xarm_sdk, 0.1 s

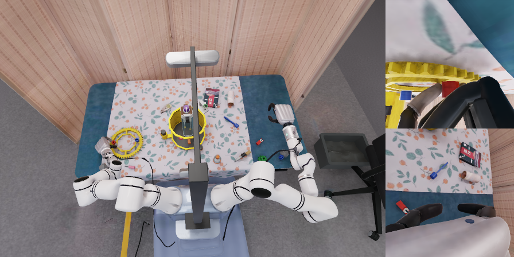R 410 -411 262, 47 47 -75, 86 -5 51, 23, tips -7 98 118, -22 118 148, -26 82 95, -39 82 75, -57 86 66. L 409 480 25, 58 -51 -64, 66 75 0, 22, tips 15 95 113, 38 123 139, 39 81 90, 54 82 79, 65 87 60. Camera -183 14 1245, 48 -2 -88, -6 -100 -2
right.set_servo_cartesian([409.5, -411.0, 262.4, 145.6, -25.1, 103.0])
right.set_gripper_position(194)
right.move_thumb(-7.5, 98.4, 117.7)
right.move_index(-21.5, 118.1, 147.6)
right.move_middle(-26.5, 82.1, 94.8)
right.move_ring(-39.4, 82.3, 75.3)
right.move_little(-56.5, 86.3, 66.3)
left.set_servo_cartesian([408.7, 480.3, 25.2, 179.9, 50.3, 138.3])
left.set_gripper_position(186)
left.move_thumb(14.6, 94.7, 112.9)
left.move_index(37.7, 122.7, 139.3)
left.move_middle(38.9, 81.4, 89.9)
left.move_ring(54.2, 82.2, 78.6)
left.move_little(65.1, 87.1, 60.3)

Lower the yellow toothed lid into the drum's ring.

right.set_servo_cartesian([409.6, -411.1, 262.5, 145.6, -25.1, 103.0])
right.set_gripper_position(245)
right.move_index(-21.5, 117.6, 147.4)
left.set_servo_cartesian([408.3, 479.5, 35.4, 180.1, 50.2, 138.4])
left.set_gripper_position(94)
left.move_index(37.7, 122.2, 139.2)
left.move_ring(54.2, 82.2, 78.5)
